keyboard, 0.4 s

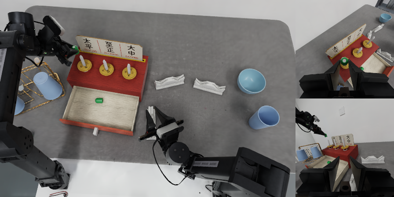R 32 715 247, -43 2 90, 89 20 42, 32. L -253 635 450, 50 72 47, 67 2 -74, 22. Camera 876, 2 92 38, 100 -2 0

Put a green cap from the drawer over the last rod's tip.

R> z2 L> a1 f12 w3 x17
